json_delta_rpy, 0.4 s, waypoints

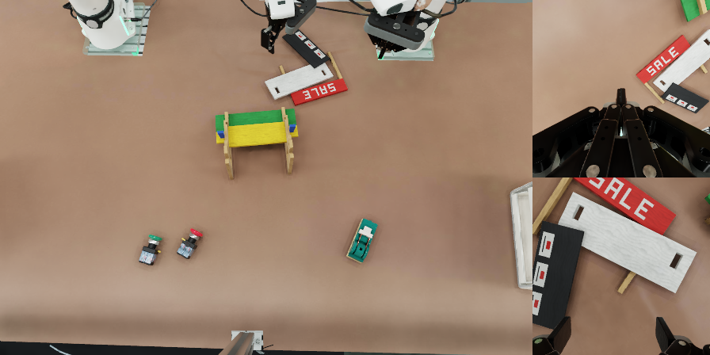R 104 74 107, 4 7 -100, 79 -61 -1, 89. L 291 326 293, 0 0 -100, -42 -91 0, 0. Camera 891 38 1033, -34 -1 -94, -1 100 0

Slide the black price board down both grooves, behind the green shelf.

{"right": {"position": {"x": -104.8, "y": 66.0, "z": -32.6}, "rotation": {"roll": -4.1, "pitch": -1.9, "yaw": -14.0}}, "left": {"position": {"x": -0.7, "y": 0.6, "z": 0.4}, "rotation": {"roll": -0.1, "pitch": -0.1, "yaw": 0.0}}}
